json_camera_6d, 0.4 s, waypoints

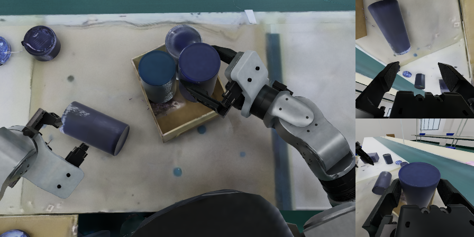R 32 -81 599, -81 -50 31, 57 -79 21, 64. L -222 43 609, -12 -3 99, -60 80 -5, 82. Camera 717, 0 -23 -97
{"right": {"position": [0.032, -0.081, 0.599], "rotation": [-0.145, -0.348, -0.926, 0.570, -0.795, 0.209], "gripper": 0.064}, "left": {"position": [-0.222, 0.043, 0.609], "rotation": [0.789, 0.604, 0.115, -0.602, 0.797, -0.052], "gripper": 0.082}}

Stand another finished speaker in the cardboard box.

{"right": {"position": [0.033, -0.077, 0.623], "rotation": [-0.147, -0.349, -0.925, 0.565, -0.797, 0.211], "gripper": 0.048}, "left": {"position": [-0.222, 0.043, 0.609], "rotation": [0.789, 0.604, 0.115, -0.602, 0.797, -0.052], "gripper": 0.082}}
